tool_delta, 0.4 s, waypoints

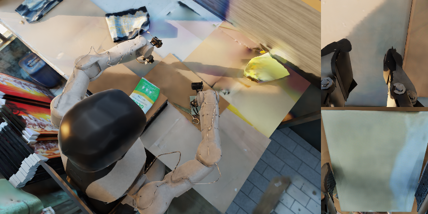R 240 1178 353, -3 98 18, 100 1 8, 94. L -76 1144 653, 8 97 22, 71 10 -70, 31. Camera 1198, 0 96 27, 100 0 0

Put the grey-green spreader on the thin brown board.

R527515502498504512488 L500500500500500500499
